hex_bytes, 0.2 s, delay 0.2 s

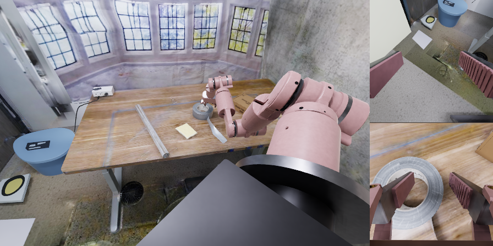R 163 651 920, 13 78 61, 98 0 -22, 56. L -719 734 31, -52 69 51, 71 1 71, 81. Base. Head -45 41. Camera 724, 0 66 75, 100 0 0

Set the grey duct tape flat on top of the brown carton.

7AF7FE861800800800573800800800800800800000800800800800800
